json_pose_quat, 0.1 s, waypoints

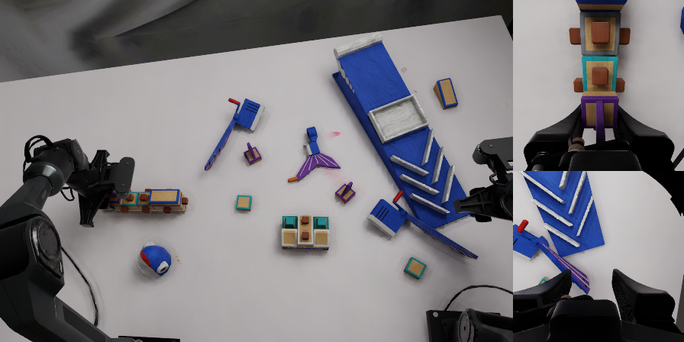R 203 -355 140, 16 -3 -99, -1 -100 3, 51. L 339 378 41, 0 1 -100, -99 13 0, 31. Camera -4 -1 843, 42 6 -91, -8 -99 -10
{"right": {"position": [0.203, -0.355, 0.140], "rotation": [0.017, 0.996, -0.002, 0.082], "gripper": 0.051}, "left": {"position": [0.339, 0.378, 0.041], "rotation": [0.001, -0.659, 0.752, 0.003], "gripper": 0.031}}

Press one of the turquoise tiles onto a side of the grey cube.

{"right": {"position": [0.193, -0.340, 0.143], "rotation": [0.015, 0.995, 0.064, 0.073], "gripper": 0.054}, "left": {"position": [0.339, 0.379, 0.063], "rotation": [0.003, -0.663, 0.749, 0.002], "gripper": 0.000}}
